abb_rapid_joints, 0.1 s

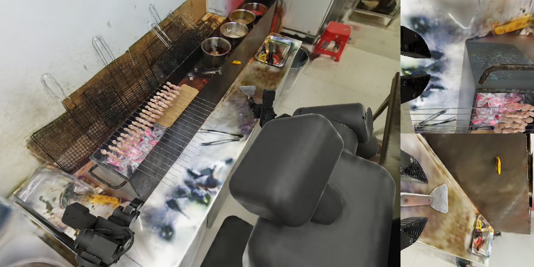R joints 32 -30 -15 -90 -55 -12 -39, 263 -688 118, 46 -80 -39, -86 -50 0, 50. L joints -23 46 -25 -114 142 47 67, 390 93 271, 23 -54 -81, 2 -83 56, 24. Camera 102 188 1025, 28 -49 -82, -87 -50 0
T_ROB_R: MoveAbsJ [32.4,-30.4,-14.5,-90.0,-54.8,-12.1,-39.3], vmax, fine, tool0;
T_ROB_R: g_MoveTo 49.6;
T_ROB_L: MoveAbsJ [-22.5,46.3,-24.9,-114.4,141.8,46.8,66.6], vmax, fine, tool0;
T_ROB_L: g_MoveTo 23.9;

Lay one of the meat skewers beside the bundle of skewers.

T_ROB_R: g_MoveTo 49.8;
T_ROB_L: MoveAbsJ [-27.2,37.8,-27.8,-108.2,140.0,45.7,63.3], vmax, fine, tool0;
T_ROB_L: g_MoveTo 25.3;
